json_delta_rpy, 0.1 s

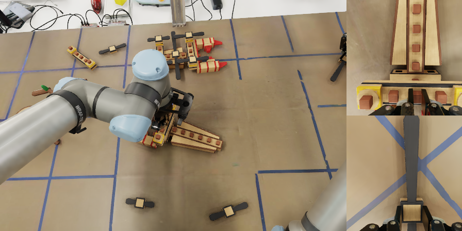R 749 -677 26, 0 0 -100, -64 -77 0, 30. L 476 51 98, 0 -1 -100, -94 35 0, 13. Camera 181 -18 786, 41 5 -91, -2 -100 -7

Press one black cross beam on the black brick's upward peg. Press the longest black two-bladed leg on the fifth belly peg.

{"right": {"grip": 0.00}, "left": {"position": {"x": -0.4, "y": -0.1, "z": -3.3}, "grip": 0.00}}
